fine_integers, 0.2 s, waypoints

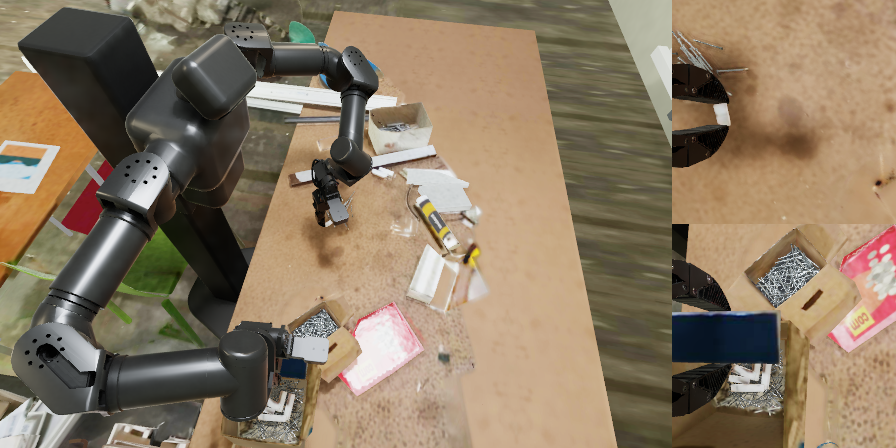R 270 -401 205, 0 1 -100, 16 -99 -1, 60. L 260 103 82, 0 0 -100, -81 -58 0, 25. Camera 448 -538 1126, -13 52 -85, 97 24 0
27047,-40057,20484,-31232,-2490,7,6008,25994,10294,8229,27967,-14311,81,2501

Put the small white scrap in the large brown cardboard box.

27131,-43586,20562,-31338,-2233,-103,1885,25948,6864,8120,27911,-14416,47,0
